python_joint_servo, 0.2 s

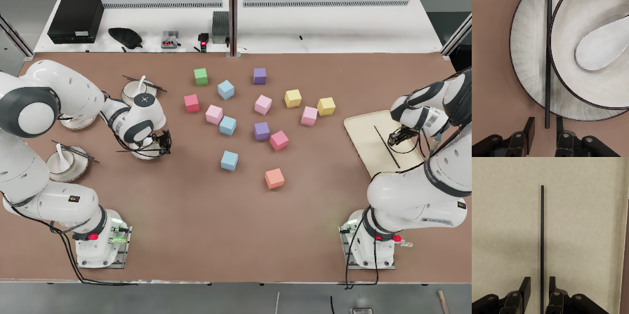R joints -16 6 -12 -152 9 158 -51, 371 -727 62, 1 3 -100, 27 -96 -3, 23. L joints -7 9 -24 -154 14 162 -138, 347 301 42, 1 -1 -100, 100 7 1, 26. Camera -242 -7 1119, 45 0 -89, 0 -100 0
right.servo_j([-0.287, 0.111, -0.204, -2.655, 0.159, 2.758, -0.896])
right.gripper.move(0.023)
left.servo_j([-0.123, 0.158, -0.415, -2.679, 0.245, 2.830, -2.405])
left.gripper.move(0.026)

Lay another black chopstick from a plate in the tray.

right.servo_j([-0.269, 0.082, -0.220, -2.657, 0.094, 2.733, -0.822])
right.gripper.move(0.024)
left.servo_j([-0.125, 0.186, -0.405, -2.662, 0.262, 2.830, -2.403])
